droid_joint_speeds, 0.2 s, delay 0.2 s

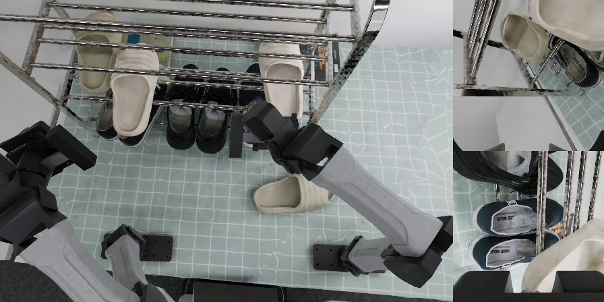R joints 51 94 94 -60 26 -47, 309 -82 244, 62 8 -78, 78 -1 62, 9. L joints 45 50 68 -53 28 87, 213 462 313, 84 19 -51, -38 -45 -80, 54. Camera 23 48 915, 30 1 -96, 5 -100 0

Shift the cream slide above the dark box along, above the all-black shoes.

[-0.02, 0.01, 0.01, 0.00, -0.02, 0.03, 1.00, 0.00, 0.00, 0.00, 0.00, 0.00, 0.00, 0.26]
